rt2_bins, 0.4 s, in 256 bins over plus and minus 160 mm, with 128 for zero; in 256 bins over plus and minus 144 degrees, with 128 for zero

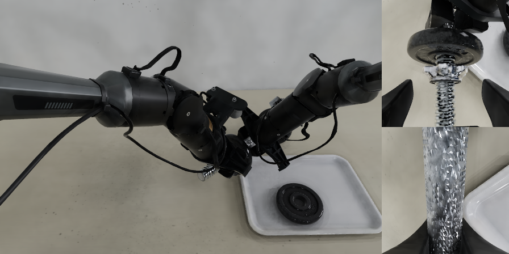R 422 -126 49, 25 45 -86, -68 -55 -49, 22. L 352 -68 99, 34 -36 -87, -72 -69 1, 74. Camera 7 -10 487, 75 0 -66, -2 -100 -2

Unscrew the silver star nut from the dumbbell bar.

0 128 128 128 128 128 128 255 128 128 128 128 128 128 63
